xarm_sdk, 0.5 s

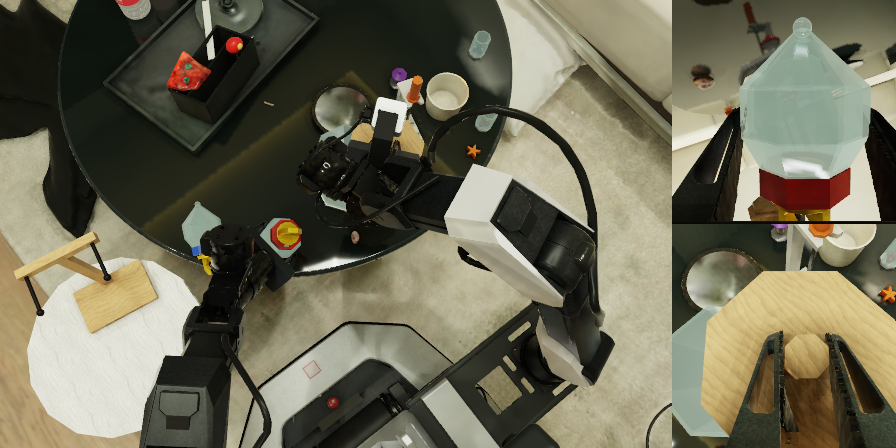R 417 -300 205, 49 -61 -62, -77 -63 1, 22. L 423 -87 85, 34 -68 -66, 94 16 31, 66. Camera 167 -18 992, 23 -17 -96, -59 -81 0
right.set_servo_cartesian([417.1, -299.7, 205.0, 178.8, -52.0, -49.7])
right.set_gripper_position(184)
left.set_servo_cartesian([423.0, -87.1, 84.5, 154.4, 43.3, 81.6])
left.set_gripper_position(555)

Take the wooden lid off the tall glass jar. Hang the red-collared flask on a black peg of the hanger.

right.set_servo_cartesian([365.6, -342.7, 165.4, 179.5, -52.1, -44.7])
right.set_gripper_position(64)
left.set_gripper_position(435)
